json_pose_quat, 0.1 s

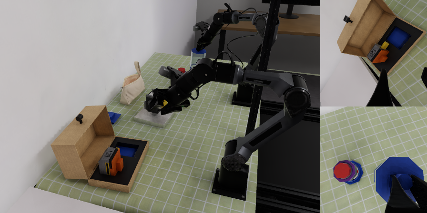R 277 -469 197, 50 -23 -84, -39 -92 2, 22. L 260 309 256, 70 -3 -71, -56 -64 -53, 50. Camera 0 1059 745, 27 -81 -52, -95 -32 0
{"right": {"position": [0.277, -0.469, 0.197], "rotation": [0.064, 0.939, -0.189, 0.279], "gripper": 0.022}, "left": {"position": [0.260, 0.309, 0.256], "rotation": [0.149, -0.834, 0.400, -0.350], "gripper": 0.050}}

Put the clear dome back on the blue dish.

{"right": {"position": [0.302, -0.436, 0.238], "rotation": [0.057, 0.941, -0.132, 0.306], "gripper": 0.000}, "left": {"rotation": [0.149, -0.834, 0.401, -0.350], "gripper": 0.051}}
